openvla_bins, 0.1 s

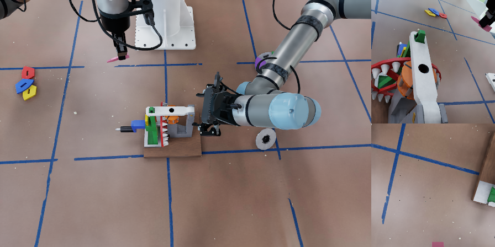R -202 -216 744, -12 47 87, 30 86 -42, 14. L 32 -41 732, -62 -6 78, 14 -99 4, 88. Camera 804, 4 -43 -90

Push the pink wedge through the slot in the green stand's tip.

134 134 127 126 119 110 1 128 128 128 128 128 128 254
